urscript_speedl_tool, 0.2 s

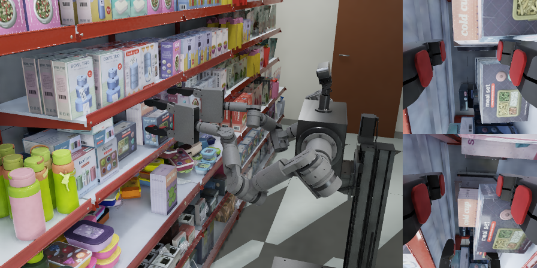R -161 588 2106, -96 1 26, 1 100 1, 106. L -253 594 1901, -81 0 58, -4 100 -6, 106. Base. Camera 774, 0 34 94, 100 0 0

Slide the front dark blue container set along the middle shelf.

speedl(in_tool([-0.004, 0.011, 0.003, 0.00, 0.00, 0.00]), a=5) # right
rq_move(0) # right
speedl(in_tool([0.000, 0.001, 0.003, 0.00, 0.00, 0.00]), a=5) # left
rq_move(0) # left
set_base([0.000, 0.000, 0.00])
